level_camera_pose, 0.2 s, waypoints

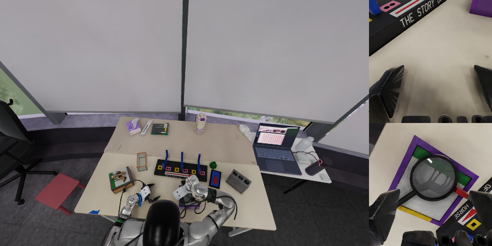R 41 898 265, -14 99 -4, -52 -4 85, 81. L -154 1004 314, 74 43 51, 54 8 -84, 81. Camera 1019, 2 74 67, 100 -3 0
R510725316486599496448496585081 L461751329574543551554508416081

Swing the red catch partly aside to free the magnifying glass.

R509726316500600499451500587081
